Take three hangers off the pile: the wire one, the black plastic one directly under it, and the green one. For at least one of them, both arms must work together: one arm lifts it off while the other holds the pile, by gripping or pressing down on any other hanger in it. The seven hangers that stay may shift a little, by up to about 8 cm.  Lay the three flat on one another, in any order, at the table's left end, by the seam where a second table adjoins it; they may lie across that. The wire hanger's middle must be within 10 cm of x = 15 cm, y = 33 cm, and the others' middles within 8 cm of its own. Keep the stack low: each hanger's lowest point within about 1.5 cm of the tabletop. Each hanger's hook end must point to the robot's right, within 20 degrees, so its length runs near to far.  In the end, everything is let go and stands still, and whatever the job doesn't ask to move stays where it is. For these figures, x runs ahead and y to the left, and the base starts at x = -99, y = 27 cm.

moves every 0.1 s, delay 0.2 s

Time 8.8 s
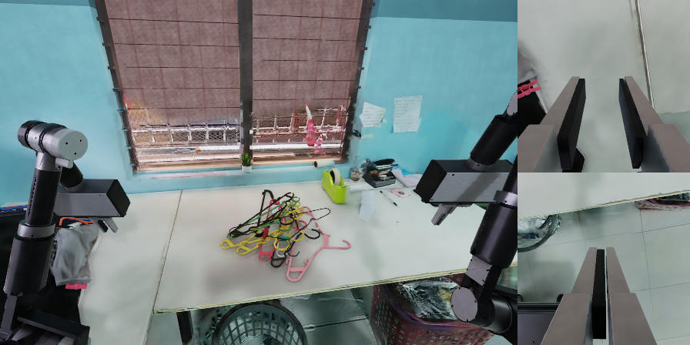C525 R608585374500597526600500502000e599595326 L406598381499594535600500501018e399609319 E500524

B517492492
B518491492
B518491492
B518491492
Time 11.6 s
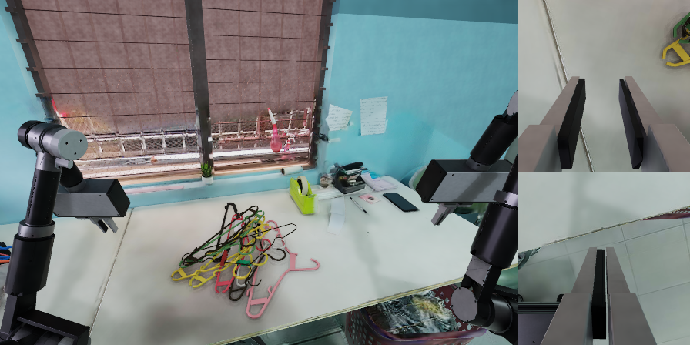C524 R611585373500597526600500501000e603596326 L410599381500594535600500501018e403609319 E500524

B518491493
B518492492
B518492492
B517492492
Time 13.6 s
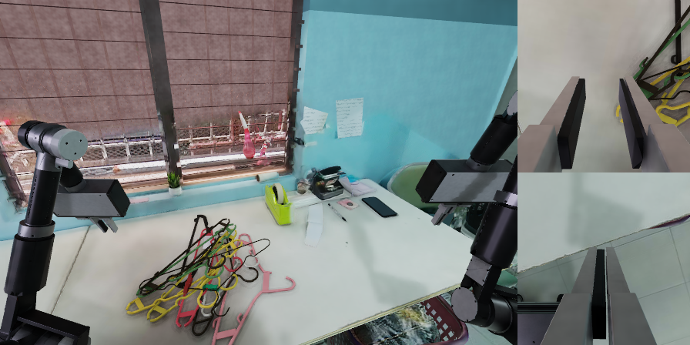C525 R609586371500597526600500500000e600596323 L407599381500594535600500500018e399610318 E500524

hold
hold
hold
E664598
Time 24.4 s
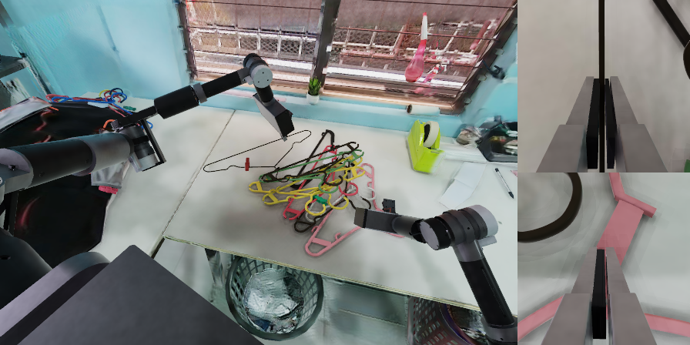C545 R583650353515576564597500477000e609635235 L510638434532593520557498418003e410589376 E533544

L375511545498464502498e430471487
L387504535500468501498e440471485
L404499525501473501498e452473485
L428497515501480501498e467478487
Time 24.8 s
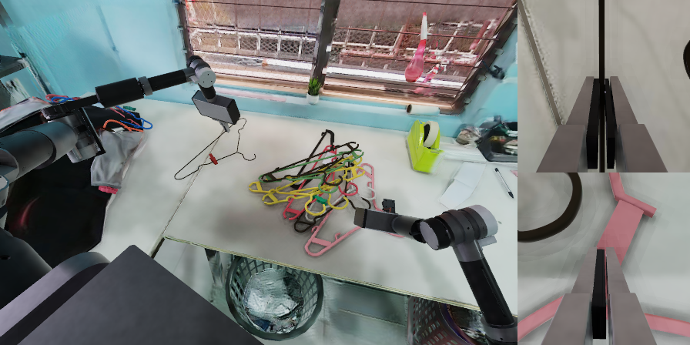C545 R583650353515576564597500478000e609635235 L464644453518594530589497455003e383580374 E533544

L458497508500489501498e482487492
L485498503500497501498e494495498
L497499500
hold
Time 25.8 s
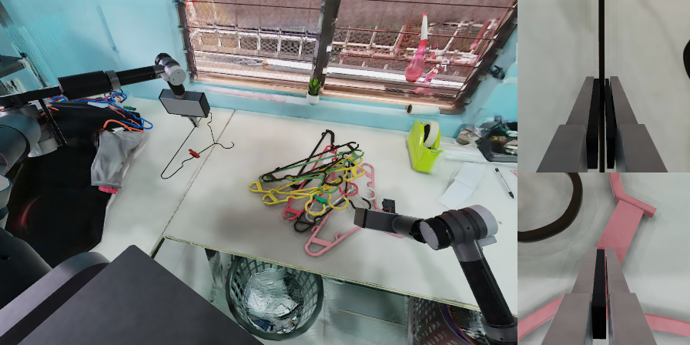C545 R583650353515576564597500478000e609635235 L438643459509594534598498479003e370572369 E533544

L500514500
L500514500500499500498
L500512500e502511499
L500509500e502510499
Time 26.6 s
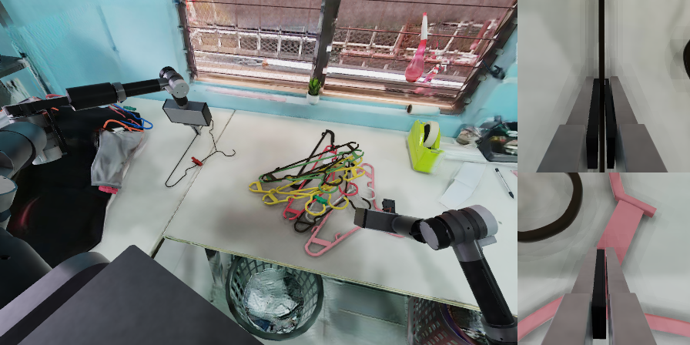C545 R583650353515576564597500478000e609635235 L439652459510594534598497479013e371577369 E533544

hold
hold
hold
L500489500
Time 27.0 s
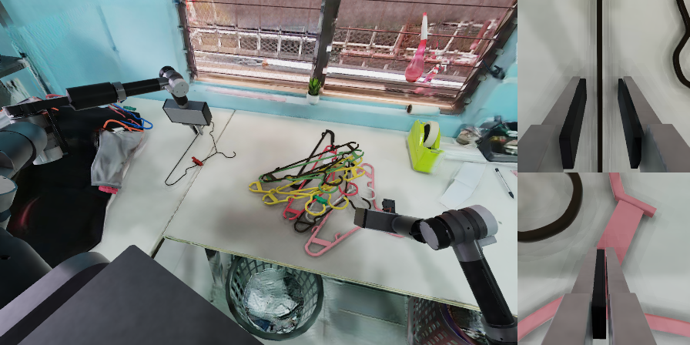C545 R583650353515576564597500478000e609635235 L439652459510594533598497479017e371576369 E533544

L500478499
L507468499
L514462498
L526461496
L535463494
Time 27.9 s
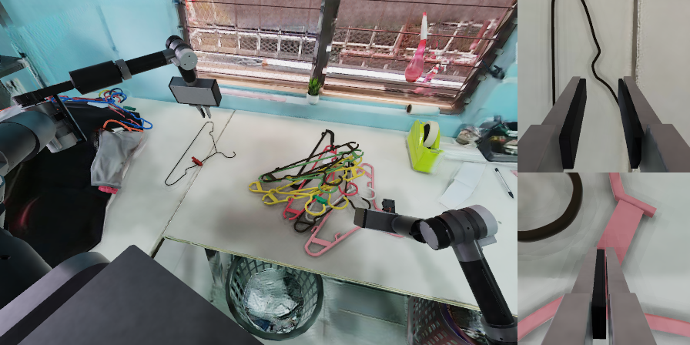C545 R583650353514576564597500478000e609635235 L450631456511594533598496479017e377572372 E533544

L507501500500502500500e505502502
L528505499499507499500e517507506
L555509497498513497500e533512511
L580511493498518496500e549516514
L599510486498522495500e562518514
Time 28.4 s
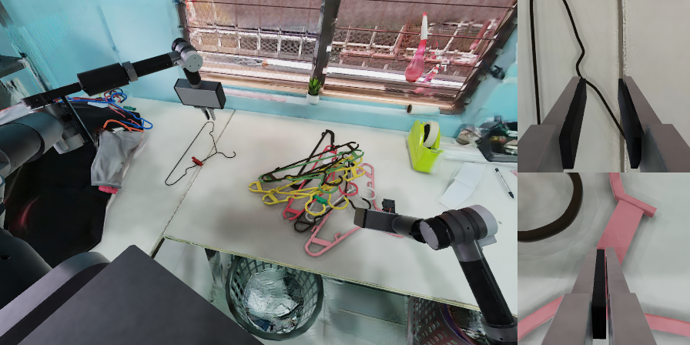C545 R583650353515576564597500478000e609635235 L461634456515594530595495469017e386575375 E533544

L613508477499526495500e572516511
L621504467500528495500e579512506
L621499458500528494500e581508500
L616495452500527494500e579503494
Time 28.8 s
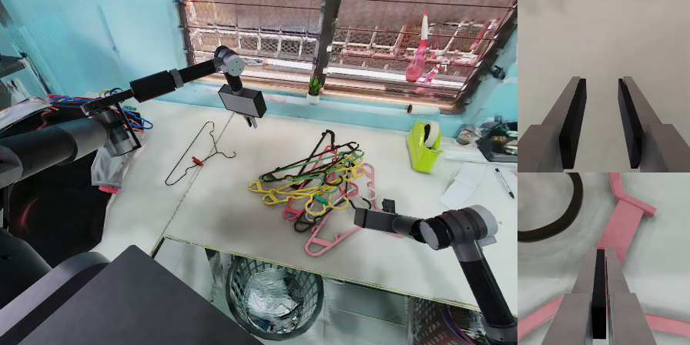C545 R583650353515576564597500478000e609635235 L501638448529593522579489440017e409581379 E533544

L604493449501525496500e573499490
L586491451502521496500e561496488
L564491460502516497500e544496488
L536494475501509499500e527497492
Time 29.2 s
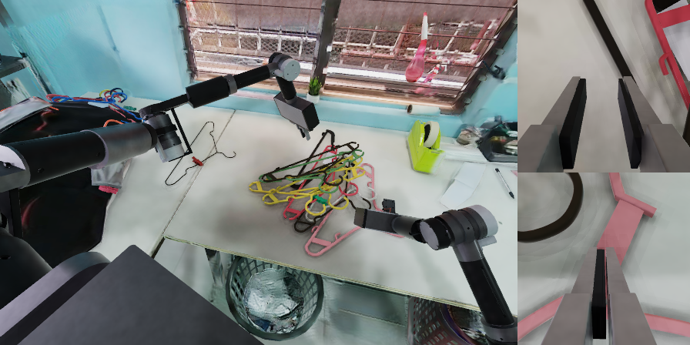C545 R583650353514576564597500478000e609635235 L552636425543590507545485412017e441583376 E533544

L513497490500503499500e509498497
L502499499
hold
hold
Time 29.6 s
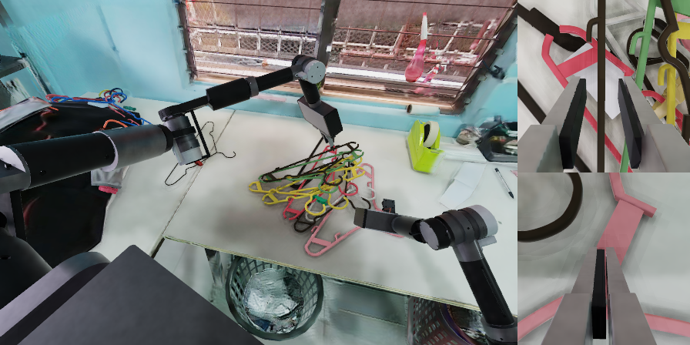C545 R583650353514576564597500478000e609635235 L561634419545589505538486409017e451582374 E533544

hold
L501506499
L502511498
L502512497
L501514497e505516494
L500509498e506514494
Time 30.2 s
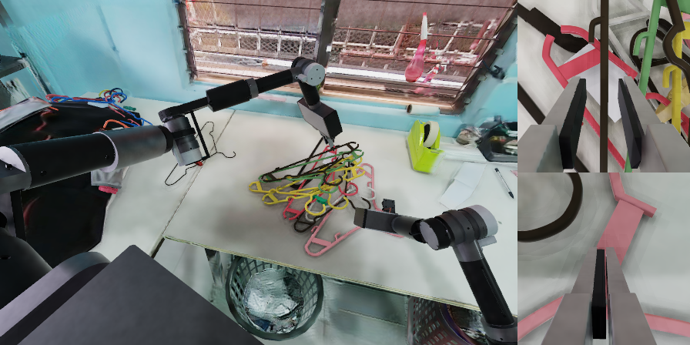C545 R583650353514576564597500478000e609635235 L562637419545589505538486409017e451584373 E533544

L502508497
L502511499
L502510499
L501508499
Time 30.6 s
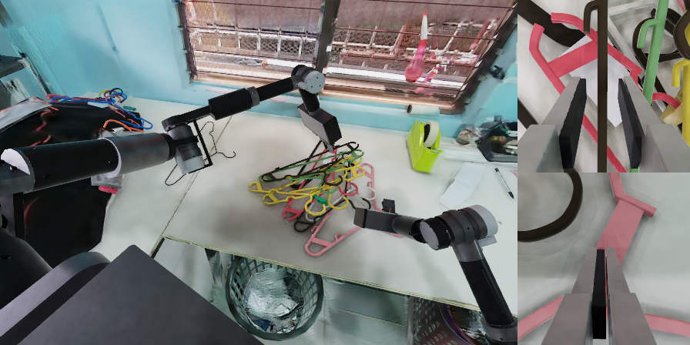C545 R583650353514576564597500478000e609635235 L562641419545589505538486409017e452588372 E533544

L500504499500501500483
L500501500500501501483e504504497
L500500500500500500495e504504497
L501500499500500499495
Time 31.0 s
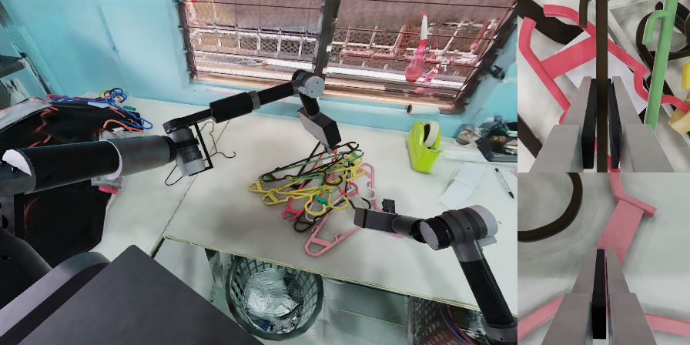C545 R583650353514576564597500478000e609635235 L562644419544590505537487408005e452589371 E533544

L500500500500500500495
L500492500
L500484500
L495470502
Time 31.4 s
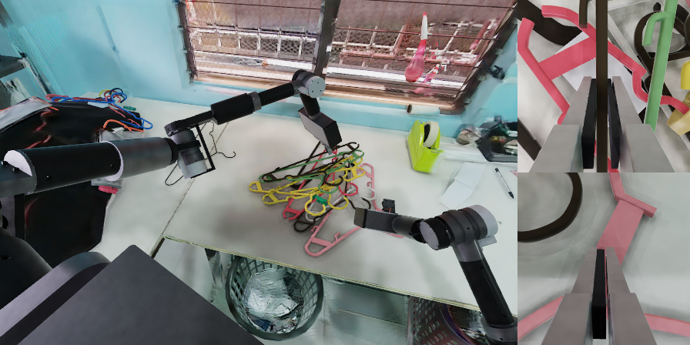C545 R583650353514576564597500478000e609635235 L562643418544589505537486408005e453589371 E533544

L491458503
L478456507
L466458510e480495508
L479476508e490501503
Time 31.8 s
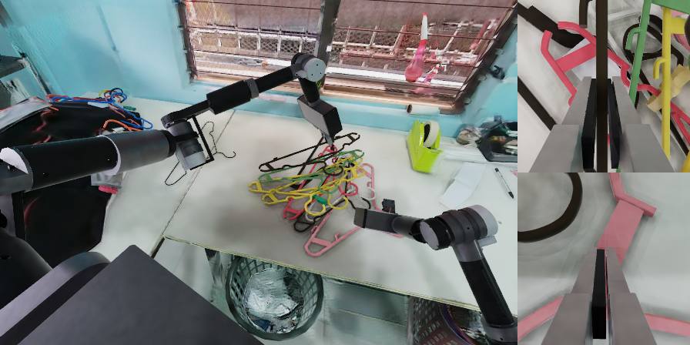C545 R583650353514576564597500478000e609635235 L559631418544590504537486408005e451585373 E533544

L497494503
hold
hold
hold
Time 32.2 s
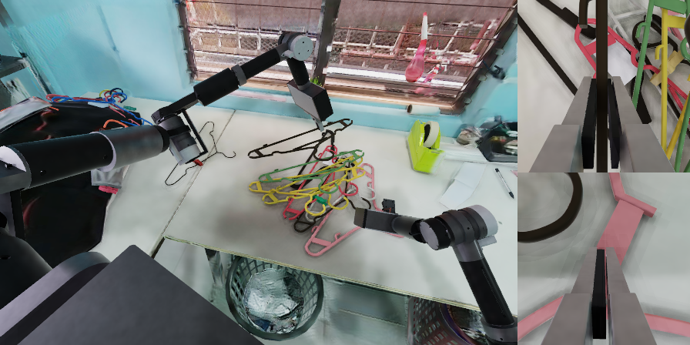C545 R583650353515576564597500478000e609635235 L552621421545589505538486408005e445584375 E533544

L493502505500498500495e495501501
L474511518499492501495e479504505
L449520534499484502495e459506508
L425527545499479503495e440507509
L405532548499475503495e426505507
L390534545499472504495e416501502
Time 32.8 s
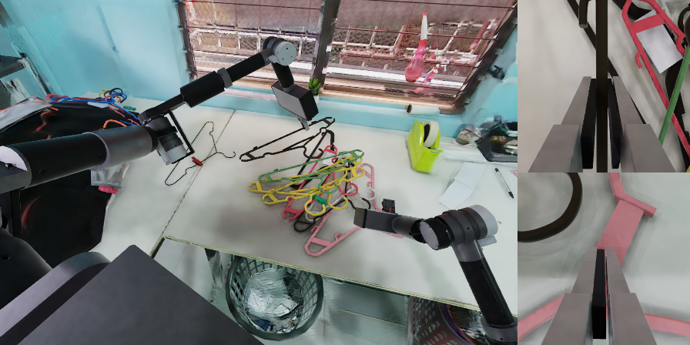C545 R583650353514576564597500478000e609635235 L533629434541590513556486419006e429586377 E533544

L381533536499472505495e413494495
L379527527500472505495e414486489
L385522516500474505495e422480484
L395516508500478505495e432476481
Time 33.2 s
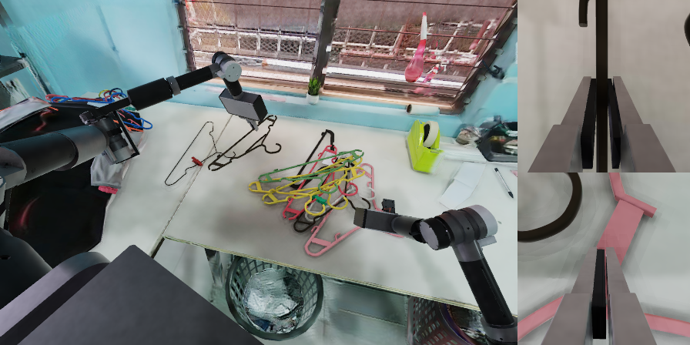C545 R583650353514576564597500478000e609635235 L491641449530592525583488446006e399585376 E533544

L413510501500482505495e447475481
L434505498500486504495e461478484
L462503497500492502495e478486490
L485501499e491495496
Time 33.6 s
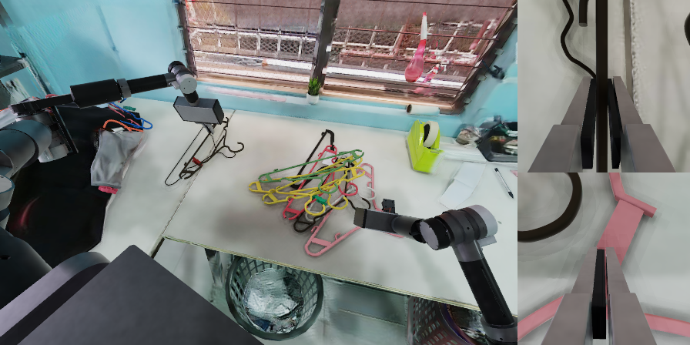C545 R583650353514576564597500478000e609635235 L450646452515593532596493475006e373576370 E533544

L496500500
hold
hold
hold
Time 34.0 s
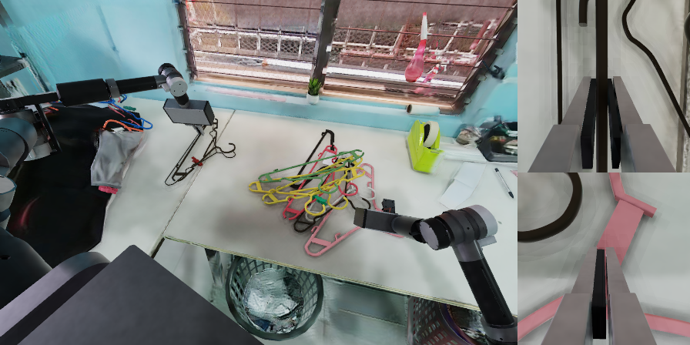C545 R583650353514576564597500478000e609635235 L444648451512594533598494479006e368574368 E533544

L501505502
L501510505
L501511505
L501509502
L500507500
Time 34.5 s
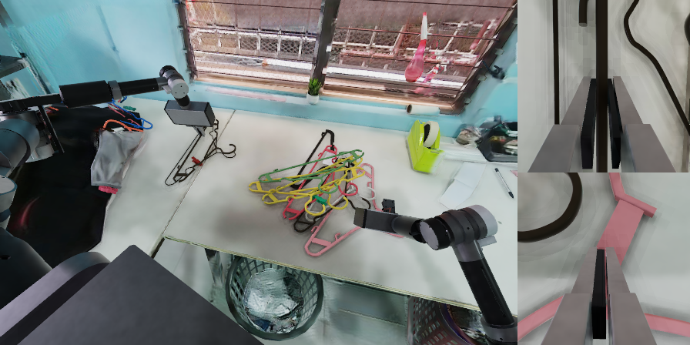C545 R583650353514576564597500478000e609635235 L444650453513594533598494479006e368575368 E533544

L500503500500501501514e501507499
L500501500500501501508e501506499
hold
hold
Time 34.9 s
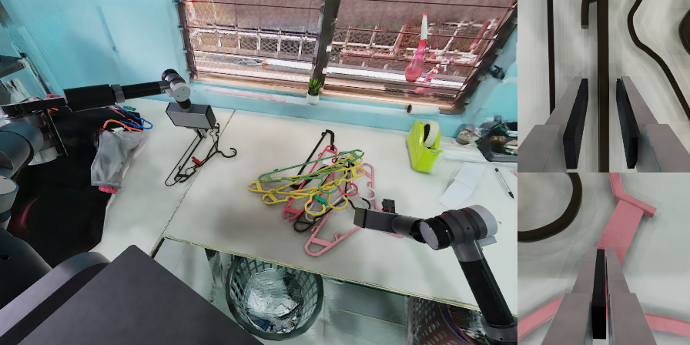C545 R583650353514576564597500478000e609635235 L444652453512594533598495479015e369577368 E533544

hold
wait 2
L500488500
L500477500
L508468499501500500509
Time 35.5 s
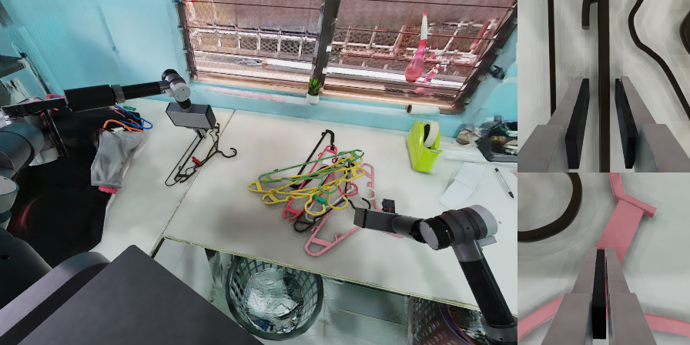C545 R583650353514576564597500478000e609635235 L444652452512594532598495479014e370576368 E533544

L514462498501500499509
L525461496
L534463494
L523479496
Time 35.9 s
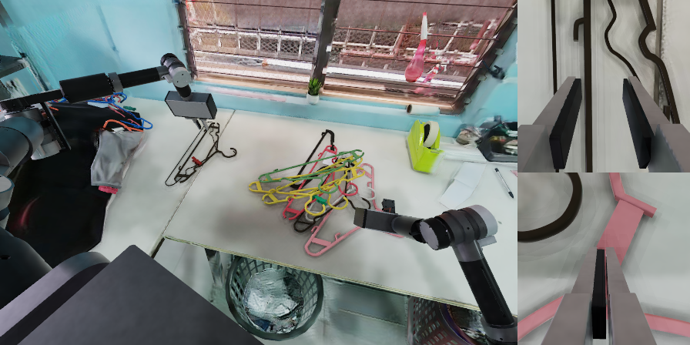C545 R583650353514576564597500478000e609635235 L448639451512594533598495479022e371574369 E533544

L507494500
hold
hold
hold
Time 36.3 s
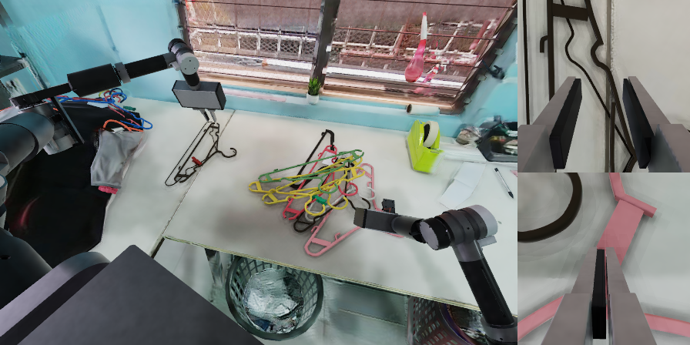C545 R583650353514576564597500478000e609635235 L456631450513593533597494478022e376573372 E533544

L506501498499502501500e505501502
L521505494498507501500e516506506
L542510488496514501500e528512510
L560512480495521501500e542516513
L575512473495526501500e552518513
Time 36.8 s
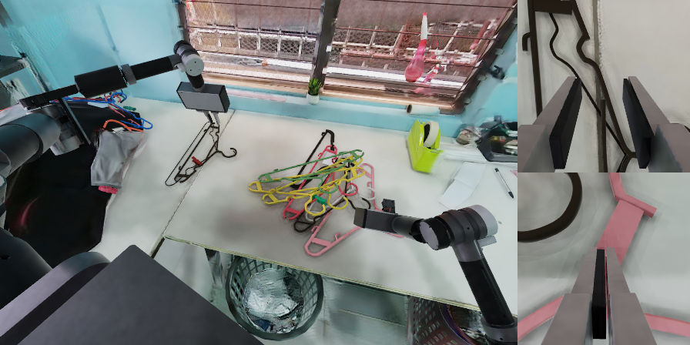C545 R583650353514576564597500478000e609635235 L464634447514595528594495467022e384576374 E533544

L584511465494529501500e561518511
L589508456494532501500e567515508
L588504451495533500500e568512504
L584499448495532499500e567508499
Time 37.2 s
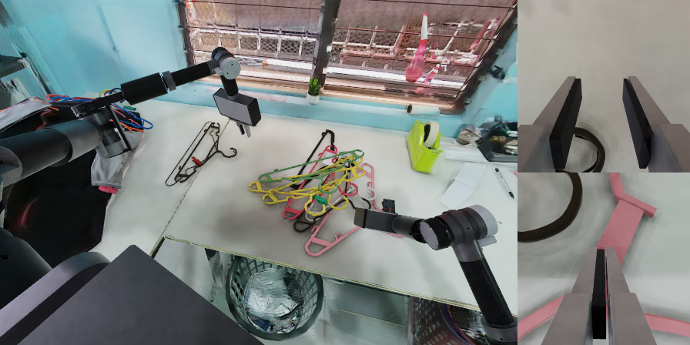C545 R583650353515576564597500478000e609635235 L493639435520597514576494435022e403582378 E533544

L574497447496530499500e562504496
L561494453497526499500e552501494
L545494463498519499500e541500493
L527496477499511499500e523500495
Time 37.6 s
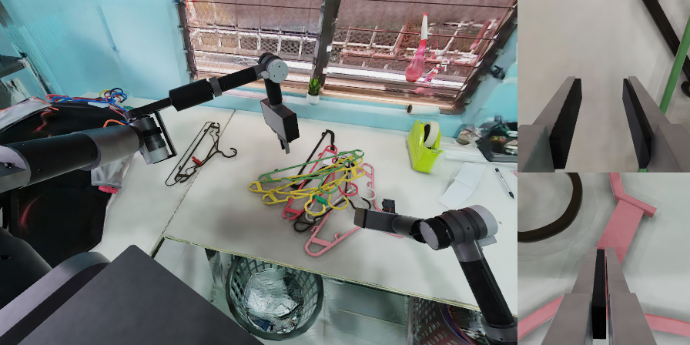C545 R583650353514576564597500478000e609635235 L526639413523597497537489408022e429586378 E533544

L510498491500504500500e509499498
L501499499
hold
hold
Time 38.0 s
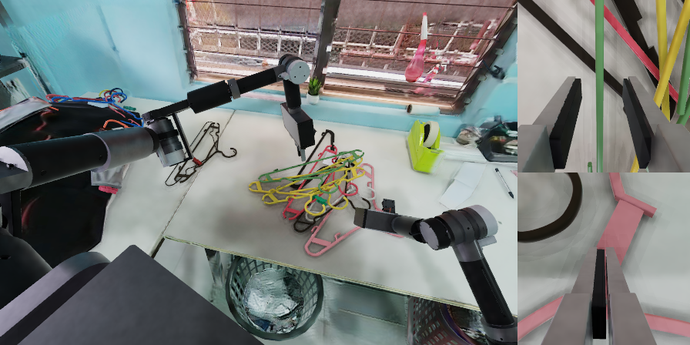C545 R583650353514576564597500478000e609635235 L536638405523597493523487404022e439586376 E533544

hold
L501505499
L502512499
L501514498
L501514498e504516494
L501508499e505514494
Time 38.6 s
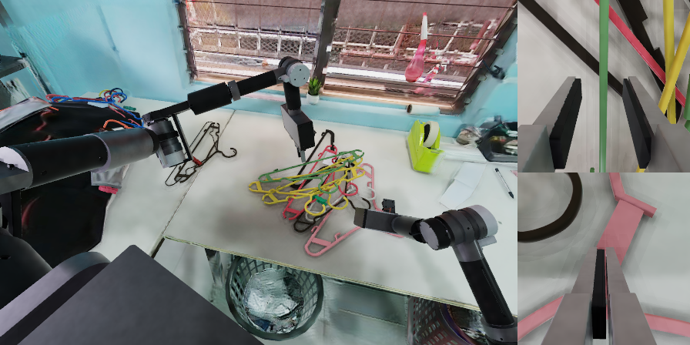C545 R583650353514576564597500478000e609635235 L536640405523597493524488404022e439587376 E533544

L502508497
L501511498
L501510499
L501508499
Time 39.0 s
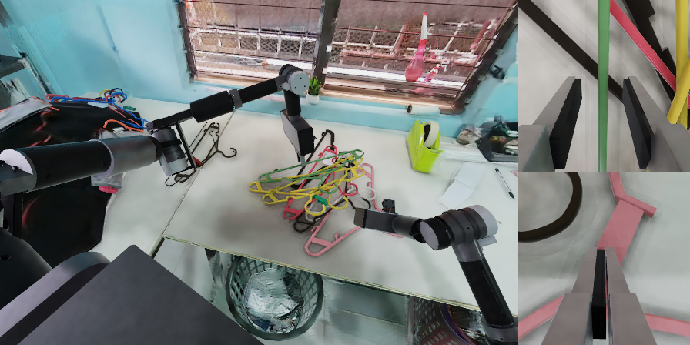C545 R583650353514576564597500478000e609635235 L536645404523597493524488404022e440591374 E533544

L501504499499501500477
L500501500499501500477
L500500501500500500495e501504498
L500500500500500500495e501504498
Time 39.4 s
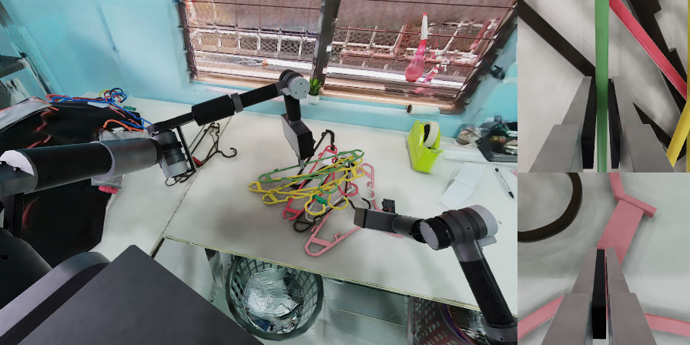C545 R583650353514576564597500478000e609635235 L537648404523597492523487404005e441593374 E533544

L501500499500500500495
L500492500
L500483500
L495470501
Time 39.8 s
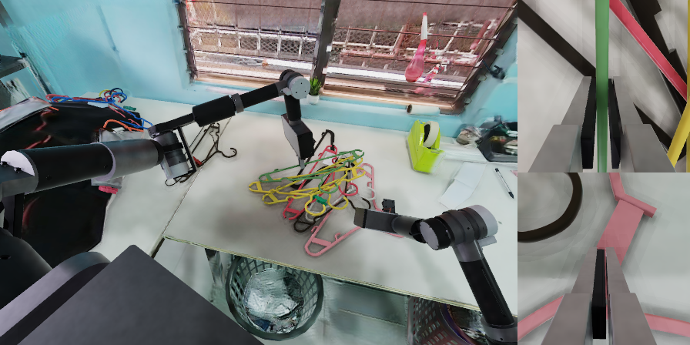C545 R583650353514576564597500478000e609635235 L537648404522597492523487404006e441593373 E533544

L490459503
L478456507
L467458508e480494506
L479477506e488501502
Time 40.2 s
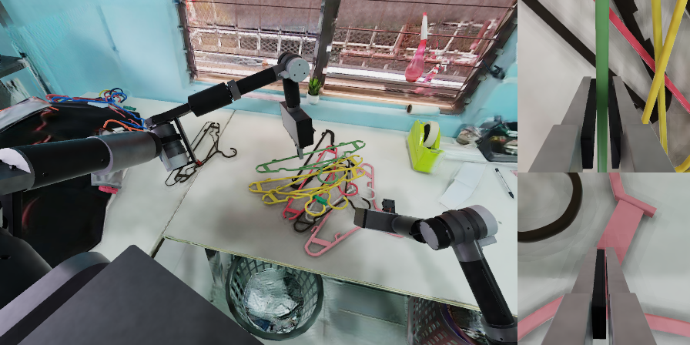C545 R583650353514576564597500478000e609635235 L533635404522597492523487403003e439588375 E533544

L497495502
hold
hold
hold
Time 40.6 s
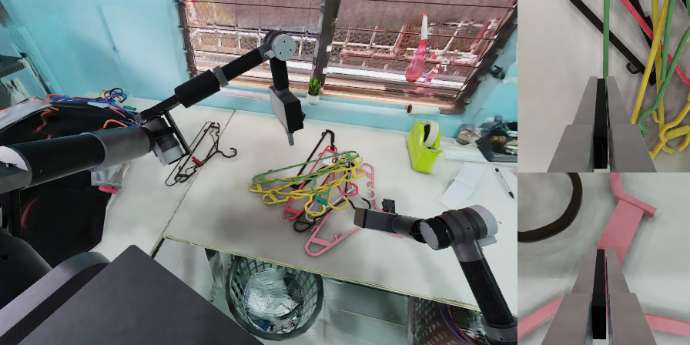C545 R583650353514576564597500478000e609635235 L526626406523597493523487404000e435587377 E533544

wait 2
L503505500500500499522
L506509500500500499522
L506510499500500499506
L506509499
L505508500500500499500e505512495
L505507500e505512495
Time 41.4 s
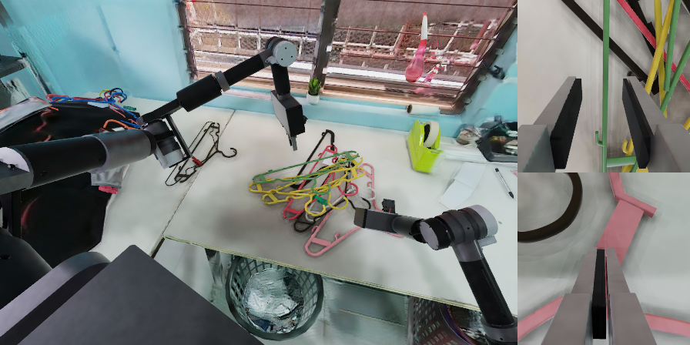C545 R583650353514576564597500478000e609635235 L529629406524597493523487404022e436589376 E533544

L506506499500500498500
L504506499
L503505499
L503504500
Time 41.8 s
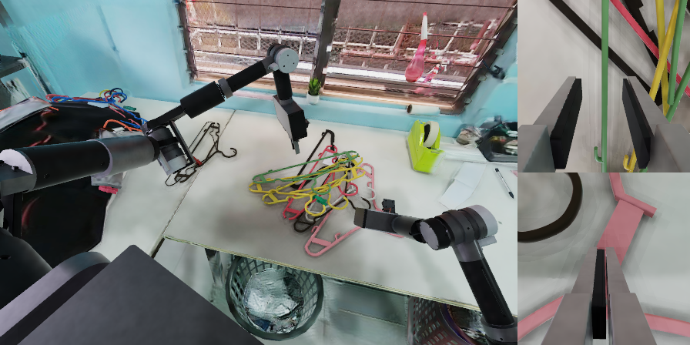C545 R583650353514576564597500478000e609635235 L531632406526596493523487403022e437592374 E533544

L503504500
L502504500e503507497
L502503500e503507496
L503503499
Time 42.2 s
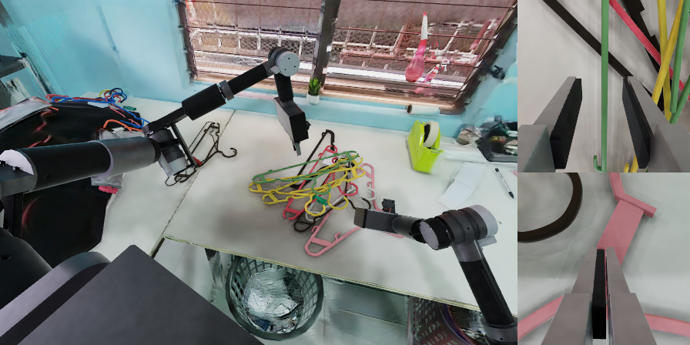C545 R583650353514576564597500478000e609635235 L532634406526596494522487403022e438593374 E533544

L502503500
L502502500
L501502500
L501502500
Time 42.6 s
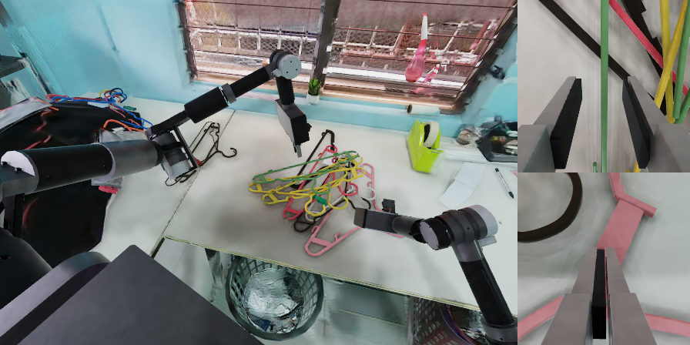C545 R583650353514576564597500478000e609635235 L533635406526596493523487403022e439595373 E533544

L501502500
L501502500
L501501500
L502501500e503506497
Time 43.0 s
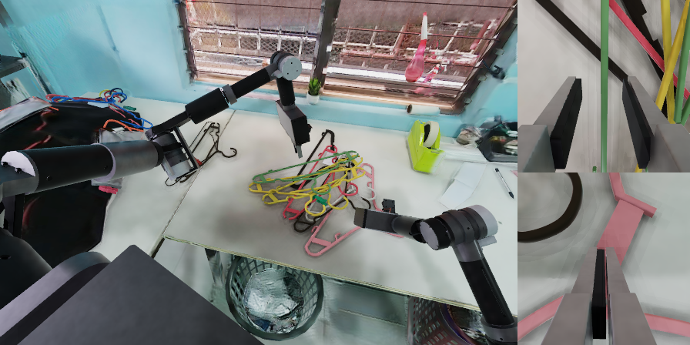C545 R583650353514576564597500478000e609635235 L533636406526596493523487403022e440595373 E533544

L502502500e503507496
L502502499
L501502500
L501502500
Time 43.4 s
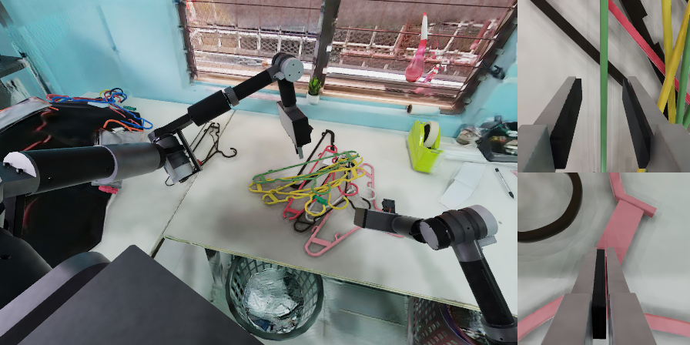C545 R583650353514576564597500478000e609635235 L534637406526596493522487403022e441596372 E533544

hold
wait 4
L501506499
L502512498501500499500
L502514497
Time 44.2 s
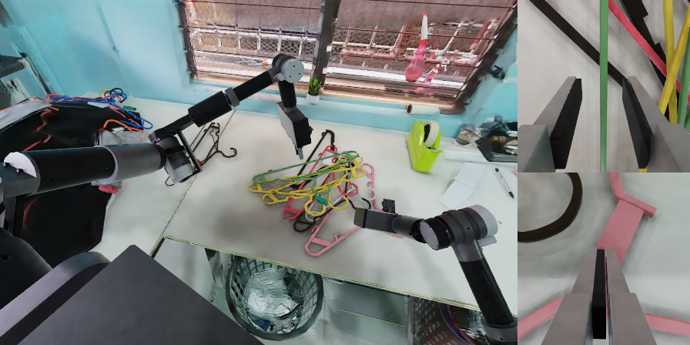C545 R583650353514576564597500478000e609635235 L534638406526596493523487403022e441597372 E533544

L502514496
L501512497
L501512498
L501512499
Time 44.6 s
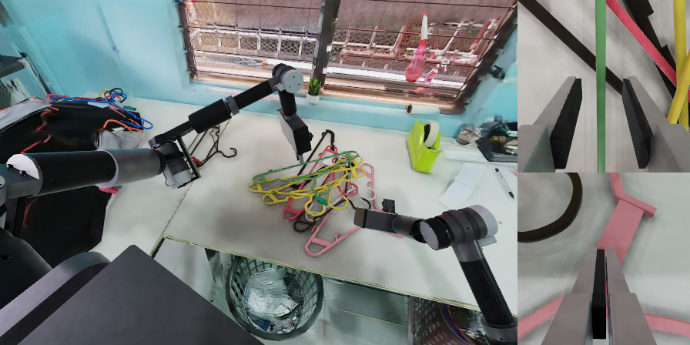C545 R583650353514576564597500478000e609635235 L535644405527596494522488403022e441600370 E533544

L501509499
L501507499
L500504499500500500478
L500501499500500500478
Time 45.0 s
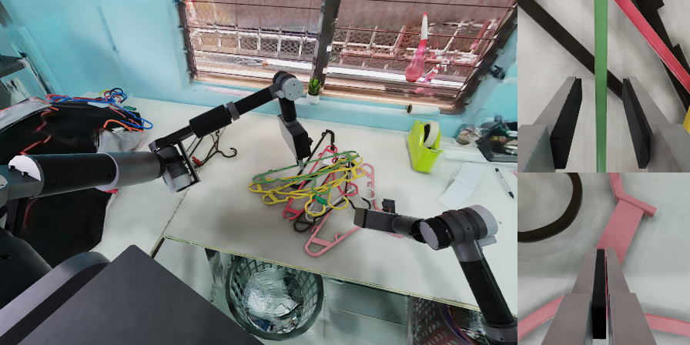C545 R583650353514576564597500478000e609635235 L536648405527596494523488403022e440602370 E533544

L500500500500500500495
L500500500500500500495
L500500500500500500495
L500492500
L500484500
L495470502
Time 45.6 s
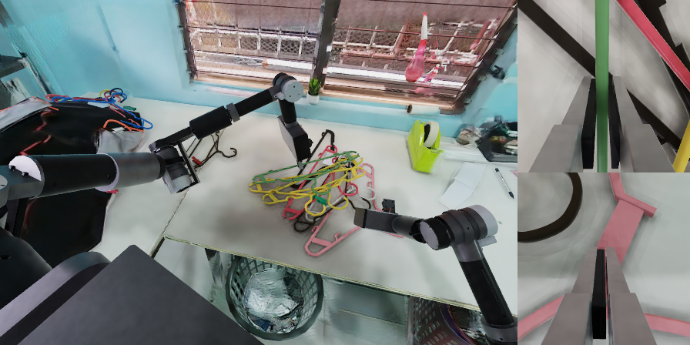C545 R583650353514576564597500478000e609635235 L536649404527596494522487403005e440602370 E533544

L491458503
L478457507
L467458510
L479476508
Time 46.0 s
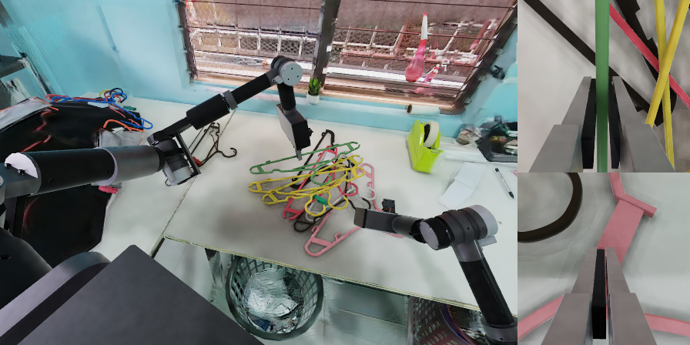C545 R583650353514576564597500478000e609635235 L532636404527596493522487403005e439598372 E533544

L496494503
hold
hold
hold
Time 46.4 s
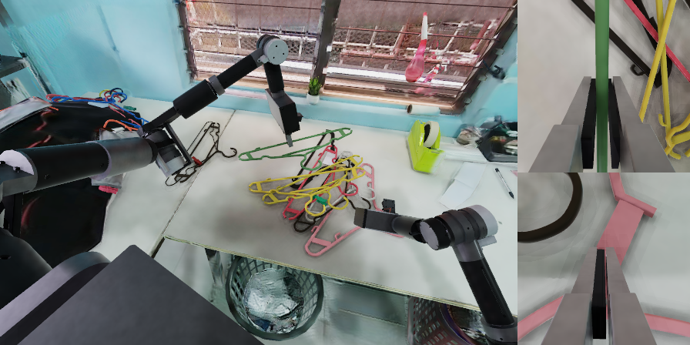C545 R583650353515576564597500478000e609635235 L525627407527596494522488403005e434594374 E533544

hold
L496501503500498500495e496499501
L484506511500493501495e483499503
L468513521499488502495e468497505
L452518528499483502495e453495506
L438521531500478503495e440492504
L427523532499475504495e433487501
